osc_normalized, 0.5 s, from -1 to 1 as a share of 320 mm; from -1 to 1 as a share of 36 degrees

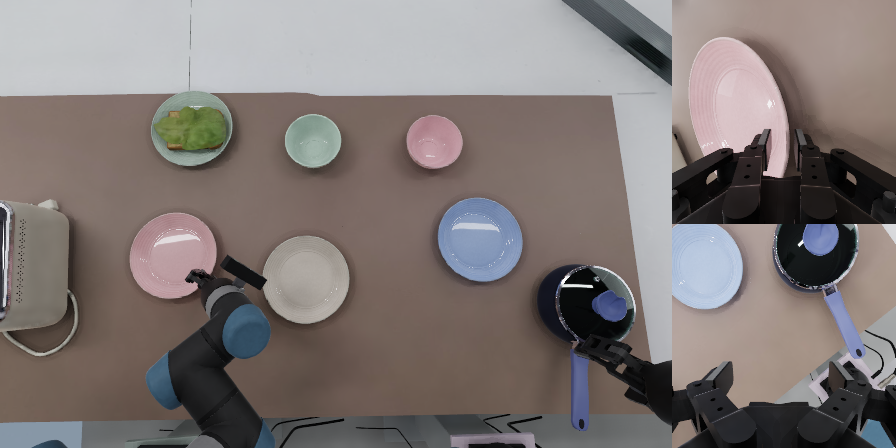R 329 -401 311, 2 0 -100, -66 -75 -2, 85. L 474 283 41, 33 52 -79, -44 -66 -61, 22. Camera 444 3 869, 18 -1 -98, 0 -100 1

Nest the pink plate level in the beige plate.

[0.000, 0.000, 0.000, 0.000, 0.000, 0.000, -1.00, 0.004, 0.008, -0.010, 0.000, 0.000, 0.000, 0.49]
